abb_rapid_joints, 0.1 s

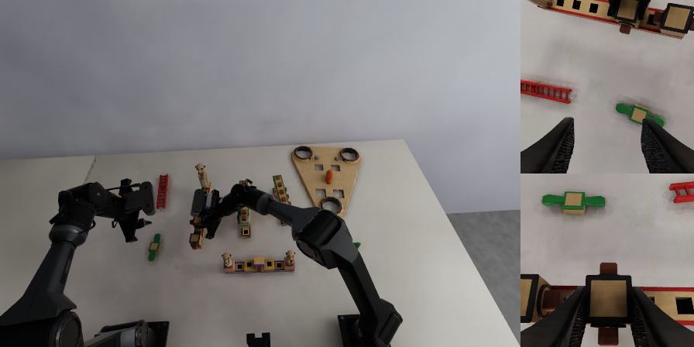R joints 44 132 -99 45 39 -73, 333 170 101, 3 70 -71, 100 -4 1, 31. L joints 7 76 -62 -13 62 90, 292 293 232, 36 -16 -92, -92 -20 -33, 50. Camera -96 -35 887, 62 0 -79, -3 -100 -3
T_ROB_R: MoveAbsJ [44.1,131.6,-98.9,45.4,38.8,-73.3], vmax, fine, tool0;
T_ROB_R: g_MoveTo 30.9;
T_ROB_L: MoveAbsJ [6.6,76.1,-61.5,-13.0,62.4,90.4], vmax, fine, tool0;
T_ROB_L: g_MoveTo 49.5;

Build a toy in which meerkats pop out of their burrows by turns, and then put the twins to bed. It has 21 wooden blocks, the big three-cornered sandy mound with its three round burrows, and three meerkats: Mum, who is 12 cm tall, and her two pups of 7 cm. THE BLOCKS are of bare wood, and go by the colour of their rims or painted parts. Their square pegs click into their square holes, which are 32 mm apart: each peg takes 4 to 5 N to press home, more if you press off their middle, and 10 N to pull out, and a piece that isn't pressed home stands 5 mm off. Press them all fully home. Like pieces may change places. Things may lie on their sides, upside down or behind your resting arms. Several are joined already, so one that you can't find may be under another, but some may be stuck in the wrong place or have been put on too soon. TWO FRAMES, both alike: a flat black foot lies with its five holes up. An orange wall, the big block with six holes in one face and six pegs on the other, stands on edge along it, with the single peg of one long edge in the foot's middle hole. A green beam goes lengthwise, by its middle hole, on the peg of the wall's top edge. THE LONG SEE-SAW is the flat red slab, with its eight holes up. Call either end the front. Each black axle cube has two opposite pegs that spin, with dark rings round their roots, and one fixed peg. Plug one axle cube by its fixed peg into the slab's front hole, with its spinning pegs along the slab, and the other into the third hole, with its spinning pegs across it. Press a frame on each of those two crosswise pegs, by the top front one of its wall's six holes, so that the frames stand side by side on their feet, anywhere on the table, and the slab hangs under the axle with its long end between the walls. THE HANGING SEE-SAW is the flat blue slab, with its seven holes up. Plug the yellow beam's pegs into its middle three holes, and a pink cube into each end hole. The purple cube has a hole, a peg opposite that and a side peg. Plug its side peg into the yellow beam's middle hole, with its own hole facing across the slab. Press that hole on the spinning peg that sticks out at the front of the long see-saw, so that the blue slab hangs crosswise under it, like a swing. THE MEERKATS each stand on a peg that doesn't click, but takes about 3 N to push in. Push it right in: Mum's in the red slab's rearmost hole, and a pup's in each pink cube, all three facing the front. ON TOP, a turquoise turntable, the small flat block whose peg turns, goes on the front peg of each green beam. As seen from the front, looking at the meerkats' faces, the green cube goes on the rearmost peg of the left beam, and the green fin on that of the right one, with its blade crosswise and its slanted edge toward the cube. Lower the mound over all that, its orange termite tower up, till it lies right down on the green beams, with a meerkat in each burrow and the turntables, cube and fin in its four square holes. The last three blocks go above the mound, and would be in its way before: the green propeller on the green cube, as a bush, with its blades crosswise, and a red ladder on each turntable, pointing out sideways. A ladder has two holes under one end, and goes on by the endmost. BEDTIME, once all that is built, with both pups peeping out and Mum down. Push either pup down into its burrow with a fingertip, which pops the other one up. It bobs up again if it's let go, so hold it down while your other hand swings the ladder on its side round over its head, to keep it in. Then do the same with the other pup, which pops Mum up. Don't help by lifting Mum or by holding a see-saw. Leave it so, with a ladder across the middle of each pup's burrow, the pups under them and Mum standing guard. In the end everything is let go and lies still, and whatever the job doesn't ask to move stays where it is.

T_ROB_R: MoveAbsJ [41.3,125.7,-96.3,44.0,39.3,-73.1], vmax, fine, tool0;
T_ROB_R: g_MoveTo 0.0;
T_ROB_L: g_MoveTo 49.3;
